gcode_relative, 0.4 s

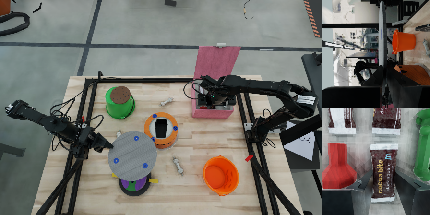R 168 -258 81, 18 0 -98, 0 -100 0, 26. L -90 215 238, -34 -94 0, 0 0 -100, 4. Camera -254 5 919, 44 1 -90, -1 -100 -2

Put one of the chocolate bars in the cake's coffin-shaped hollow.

T1 G91 G1 X0.0 Y-0.1 Z22.9 A0.0 B0.0 C0.0 S21.4
T2 G91 G1 X0.0 Y0.0 Z0.0 A0.0 B0.0 C0.0 S0.0
